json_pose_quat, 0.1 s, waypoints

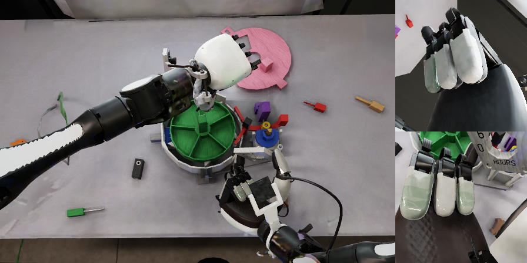R 342 -97 149, 97 -23 -8, -15 -80 58, 66, tips 31 116 75, 34 27 83, 25 72 2, 41 69 -11, 56 66 -23. L 494 -38 166, -16 -39 -91, 60 -77 22, 80, tips 24 -127 76, 29 -24 86, 11 -76 7, 25 -76 -5, 41 -76 -18. Camera 149 -4 856, 33 4 -94, 1 -100 -3
{"right": {"position": [0.342, -0.097, 0.149], "rotation": [0.281, 0.721, 0.139, 0.619], "gripper": 0.066, "thumb": [0.031, 0.116, 0.075], "index": [0.034, 0.027, 0.083], "middle": [0.025, 0.072, 0.002], "ring": [0.041, 0.069, -0.011], "little": [0.056, 0.066, -0.023]}, "left": {"position": [0.494, -0.038, 0.166], "rotation": [0.165, 0.930, 0.298, -0.139], "gripper": 0.080, "thumb": [0.024, -0.127, 0.076], "index": [0.029, -0.024, 0.086], "middle": [0.011, -0.076, 0.007], "ring": [0.025, -0.076, -0.005], "little": [0.041, -0.076, -0.018]}}

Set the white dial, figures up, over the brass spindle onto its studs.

{"right": {"position": [0.345, -0.100, 0.151], "rotation": [0.277, 0.729, 0.144, 0.609], "gripper": 0.022}, "left": {"position": [0.504, -0.029, 0.163], "rotation": [0.168, 0.933, 0.292, -0.126], "gripper": 0.079, "thumb": [0.024, -0.126, 0.076], "index": [0.029, -0.026, 0.086]}}
